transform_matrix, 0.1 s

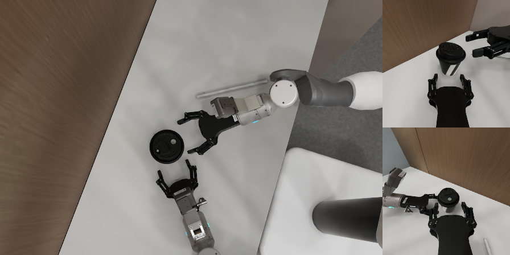R 581 -29 118, 75 56 -34, 60 -80 0, 72. L 592 53 37, 60 -73 -31, -77 -63 0, 72. Camera 517 133 1058, 6 -19 -98, -95 -30 0
right matrix: 0.269 0.599 0.754 0.581 0.201 -0.801 0.564 -0.029 0.942 0.000 -0.336 0.118; gripper: 0.072
left matrix: 0.198 -0.774 0.602 0.592 -0.245 -0.634 -0.734 0.053 0.949 -0.002 -0.315 0.037; gripper: 0.072

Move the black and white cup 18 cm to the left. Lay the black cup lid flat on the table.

right matrix: 0.269 0.600 0.754 0.581 0.202 -0.800 0.565 -0.027 0.942 0.000 -0.336 0.117
left matrix: 0.198 -0.774 0.601 0.593 -0.243 -0.633 -0.735 0.050 0.950 -0.001 -0.313 0.038
